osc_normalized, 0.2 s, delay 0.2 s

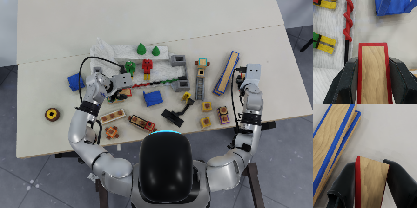R 382 -327 31, 75 -10 -65, -13 -99 0, 32. L 327 141 54, 7 -48 -87, -99 -16 1, 31. Camera -32 36 1013, 31 -1 -95, -4 -100 0

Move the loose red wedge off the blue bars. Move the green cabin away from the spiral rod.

[-0.121, 0.050, -0.028, 0.000, 0.008, 0.306, 0.56, -0.055, 0.273, -0.024, -0.001, 0.008, 0.297, 0.57]
